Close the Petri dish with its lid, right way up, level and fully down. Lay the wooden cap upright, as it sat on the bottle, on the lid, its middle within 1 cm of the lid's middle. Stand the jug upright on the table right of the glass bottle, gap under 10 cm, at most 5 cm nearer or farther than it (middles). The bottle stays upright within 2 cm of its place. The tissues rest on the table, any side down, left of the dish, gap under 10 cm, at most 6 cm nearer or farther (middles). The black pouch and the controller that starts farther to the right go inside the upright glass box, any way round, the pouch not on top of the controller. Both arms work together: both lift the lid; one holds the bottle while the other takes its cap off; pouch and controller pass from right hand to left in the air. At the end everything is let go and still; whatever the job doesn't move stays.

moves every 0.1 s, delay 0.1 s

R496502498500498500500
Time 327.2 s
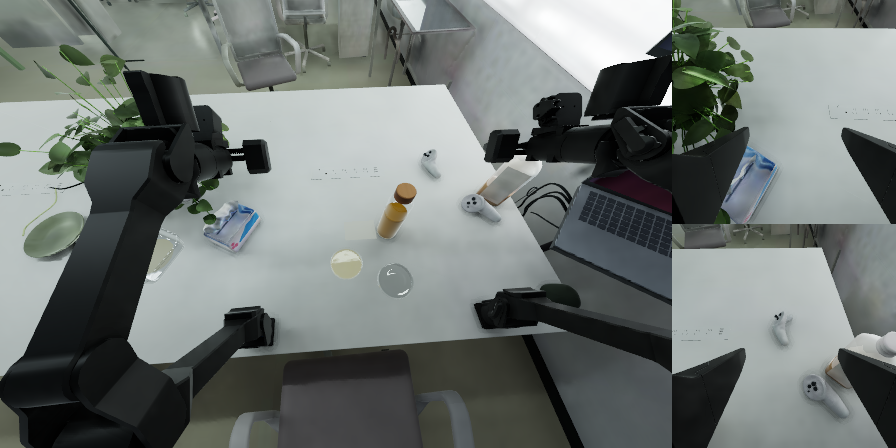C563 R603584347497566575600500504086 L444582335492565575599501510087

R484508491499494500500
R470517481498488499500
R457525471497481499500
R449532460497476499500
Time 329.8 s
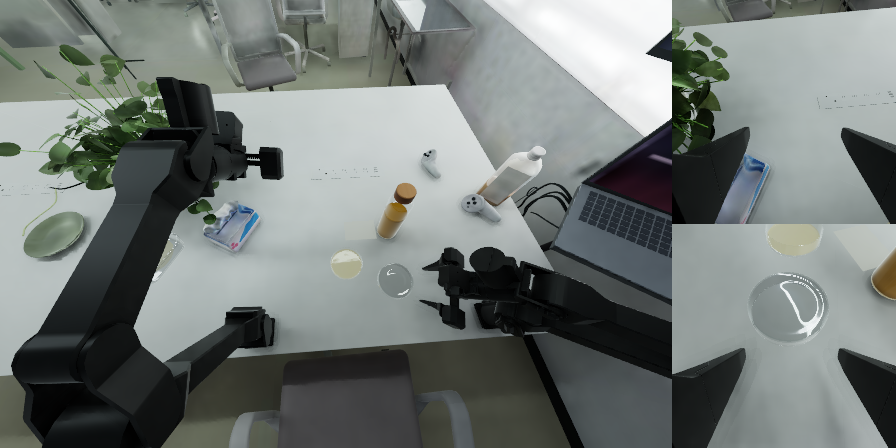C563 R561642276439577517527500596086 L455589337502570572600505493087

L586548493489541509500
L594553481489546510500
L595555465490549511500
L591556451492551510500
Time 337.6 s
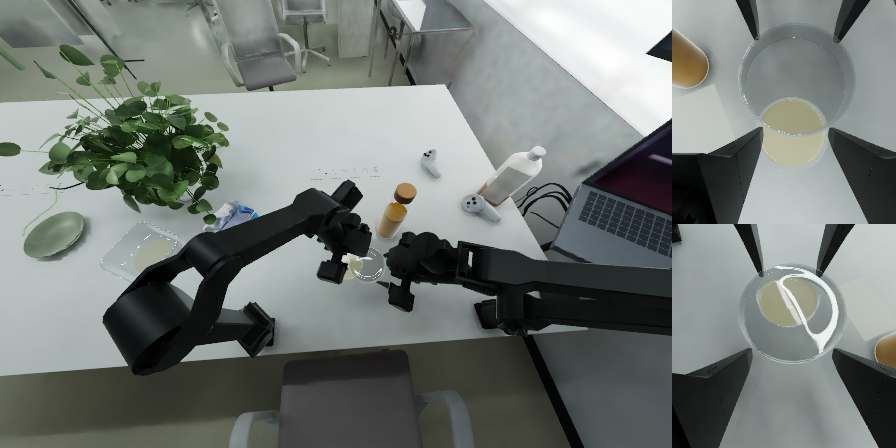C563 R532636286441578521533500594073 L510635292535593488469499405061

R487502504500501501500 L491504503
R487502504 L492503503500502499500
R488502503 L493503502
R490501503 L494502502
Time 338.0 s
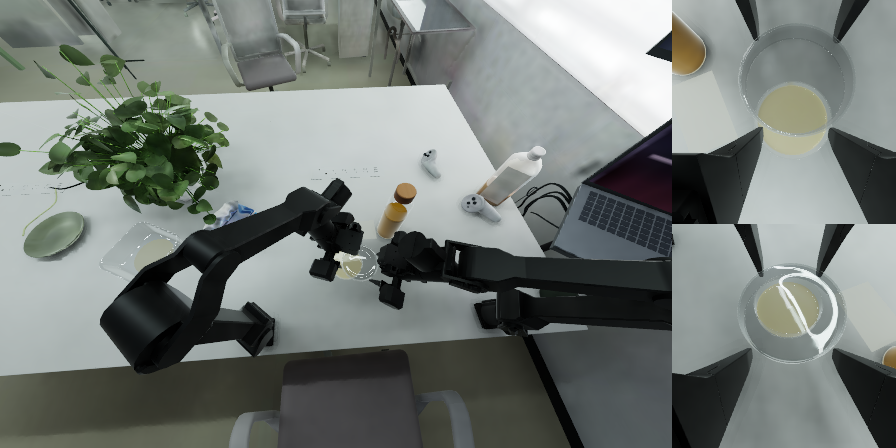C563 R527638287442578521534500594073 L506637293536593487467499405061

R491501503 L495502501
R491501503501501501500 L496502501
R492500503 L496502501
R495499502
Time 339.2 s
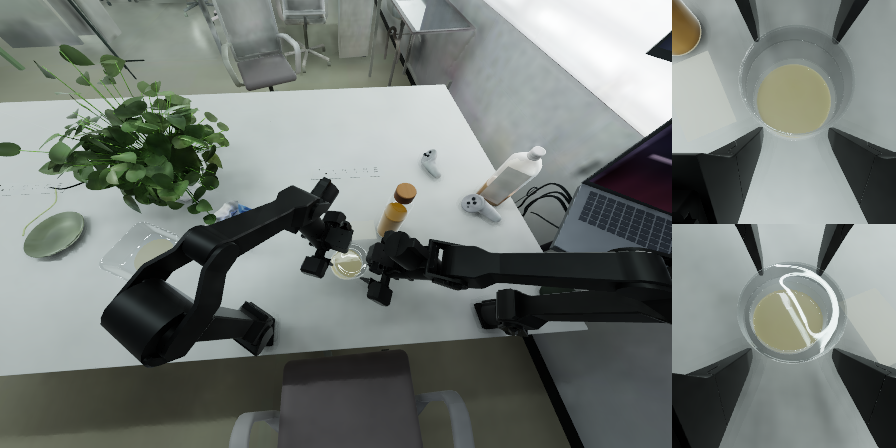C563 R522641289442578522535500594073 L500639295535593487466499406061

R493499502500501501500 L497502500
R494500502 L498501500
R494500502 L498502500
R495500502 L499501500
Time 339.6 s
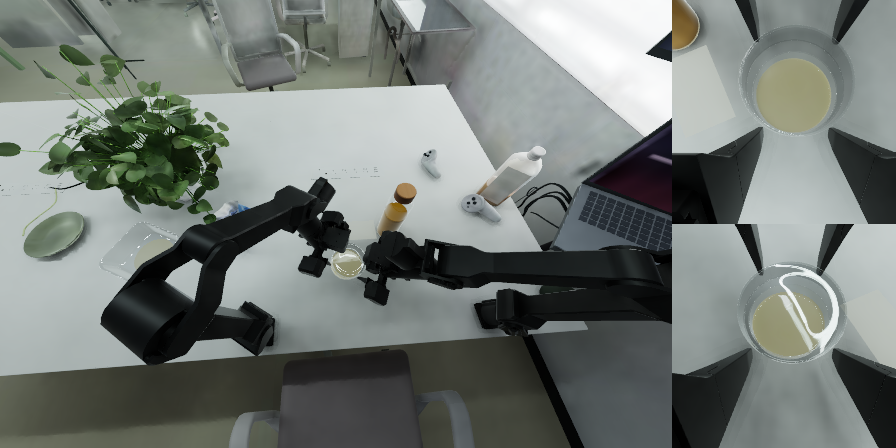C563 R520641290442578522536500593073 L499640296535593487466499406061

R496499501
R497498501 L501500499
R497498501
R497498501
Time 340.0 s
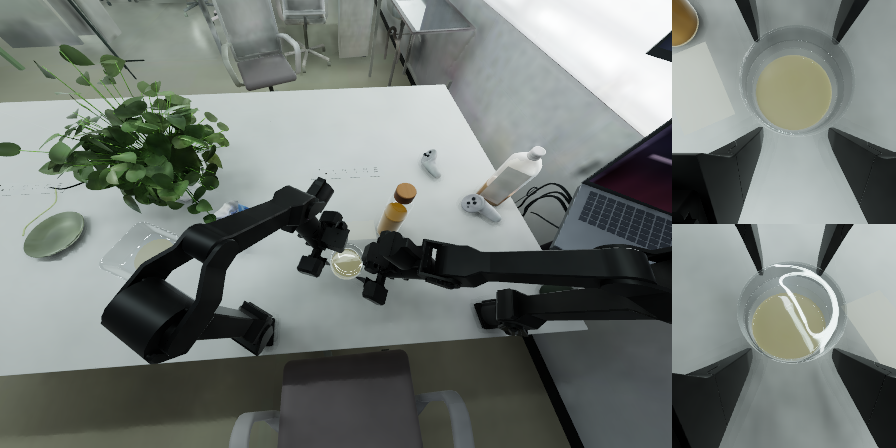C563 R519642290442578522536500593073 L498641296536593487466499406061

R497498501 L502499499
R498498500 L502499499
R498497501 L501499499
R498497501 L501499499
R498498501 L502499499
R497497501 L502499498
R498497501 L502499499
R498498500 L502499499
R497498501 L501501499
R497499501 L501503499
R497499501 L501502499
R497499501 L500503499
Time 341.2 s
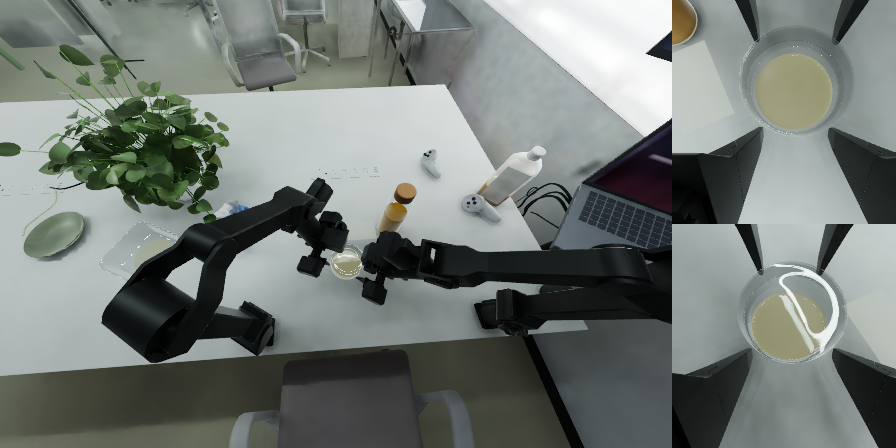C563 R519642290442579522536500593073 L498641296536592487466499406061

R496499501 L500504499
R497499500 L501503498
R497500500 L501503498
R498501501 L501503499
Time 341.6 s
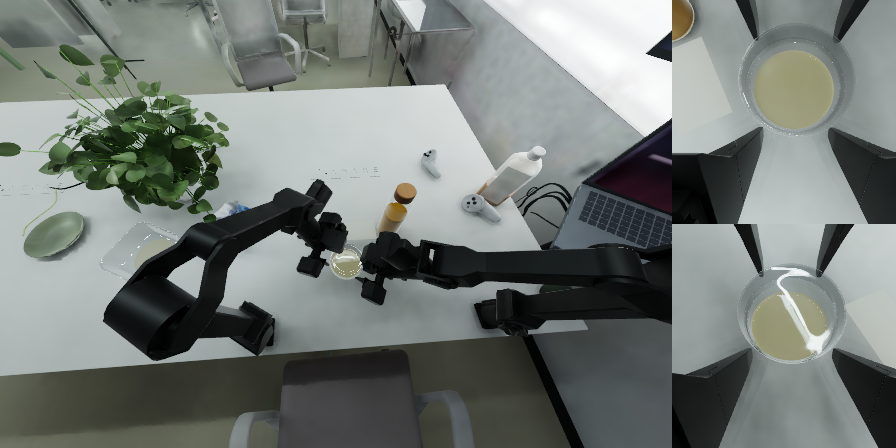C563 R519643290442579522536500593073 L498643296536592487466500406061

R497502501 L501504499
R498501501 L502503499
R498501501 L502504498
R497501501 L502504498
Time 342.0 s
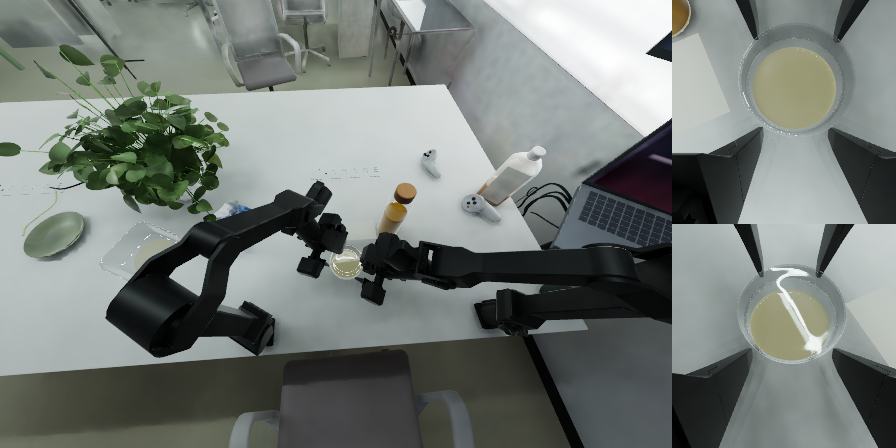C563 R519644290442579522536500593073 L498644296536592487466500406061

R497502500 L501505498
R498501501 L501503499
R498502501 L501504498
R498502501 L502504498
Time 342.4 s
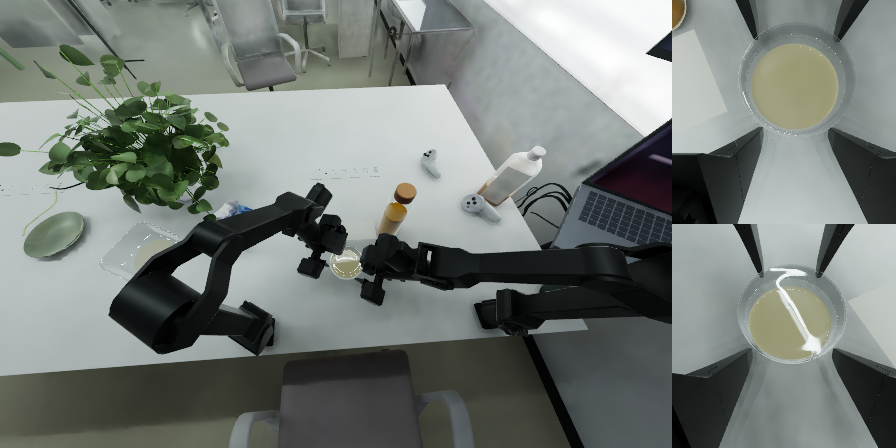C563 R519646290442579522536500593073 L497646296536592487466500406061

R498502500 L502504499
R498501501 L502503499
R497502501 L501504499
R498503501 L501504498
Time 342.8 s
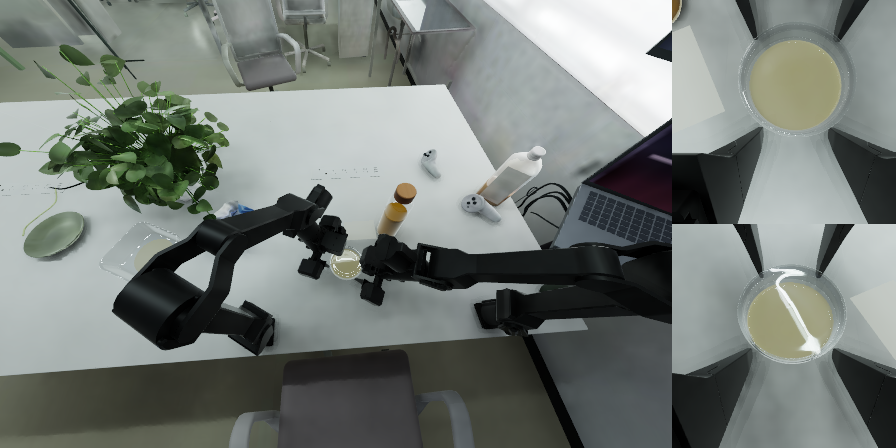C563 R519647290442579522536500593073 L498647296536592487466500406061

R498503501 L501504498
R498501501 L502503499
L502502499
L502500498
